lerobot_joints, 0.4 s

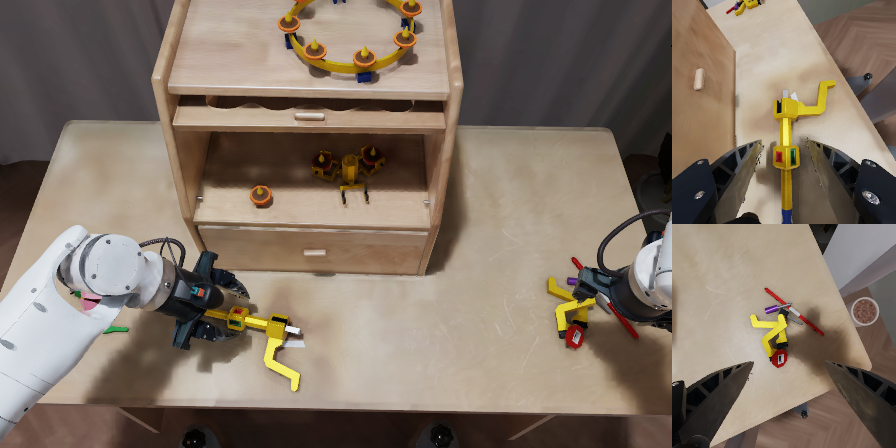R joints -77 -17 73 -95 140 53 -70, 388 -465 112, 19 -9 -98, -42 -91 0, 88. L joints 63 -48 -53 -91 9 4 -73, 410 114 64, 4 -57 -82, -95 24 -21, 57. Camera 94 -45 861, 52 -1 -85, -1 -100 0
{"right_j1.pos": -77.0, "right_j2.pos": -16.8, "right_j3.pos": 72.9, "right_j4.pos": -94.5, "right_j5.pos": 140.0, "right_j6.pos": 53.2, "right_j7.pos": -69.6, "right_grip.pos": 100, "left_j1.pos": 62.8, "left_j2.pos": -47.6, "left_j3.pos": -52.7, "left_j4.pos": -90.6, "left_j5.pos": 8.7, "left_j6.pos": 4.0, "left_j7.pos": -73.3, "left_grip.pos": 64}

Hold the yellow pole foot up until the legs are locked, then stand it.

{"right_j1.pos": -76.9, "right_j2.pos": -16.7, "right_j3.pos": 72.7, "right_j4.pos": -94.5, "right_j5.pos": 140.0, "right_j6.pos": 53.2, "right_j7.pos": -69.5, "right_grip.pos": 100, "left_j1.pos": 63.0, "left_j2.pos": -49.3, "left_j3.pos": -51.5, "left_j4.pos": -89.2, "left_j5.pos": 10.0, "left_j6.pos": 3.8, "left_j7.pos": -71.9, "left_grip.pos": 36}
